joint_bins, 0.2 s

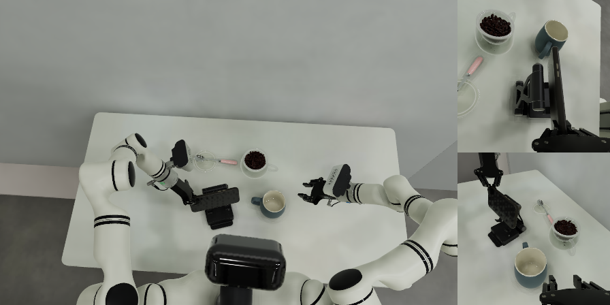R joints 40 53 -168 -76 -3 -34 66, 349 -244 160, 29 58 -76, 89 -46 -2, 34. L joints -87 -85 45 -50 -31 -60 99, 329 116 147, -19 -45 -87, -93 -20 31, 11. Camera -32 2 1367, 40 0 -92, -2 -100 -1

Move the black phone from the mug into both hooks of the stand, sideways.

128 128 128 128 128 128 128 137 132 124 128 136 128 126 126 0
